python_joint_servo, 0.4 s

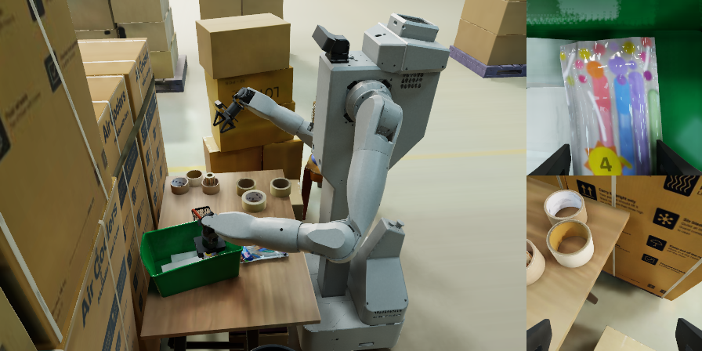R joints 1 -17 -33 105 28 -41 76, 526 -485 221, 70 31 -65, 41 -91 0, 79. L joints 28 45 -44 -86 -7 34 64, 585 232 62, 9 -33 -94, -97 -26 -1, 56. Camera 502 1334 1161, -9 -82 -56, -99 11 0
right.servo_j([0.017, -0.293, -0.578, 1.835, 0.481, -0.721, 1.328])
right.gripper.move(0.079)
left.servo_j([0.494, 0.787, -0.775, -1.493, -0.126, 0.602, 1.111])
left.gripper.move(0.056)

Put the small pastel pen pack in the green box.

right.gripper.move(0.080)
left.servo_j([0.479, 0.767, -0.777, -1.454, -0.130, 0.575, 1.086])
left.gripper.move(0.075)
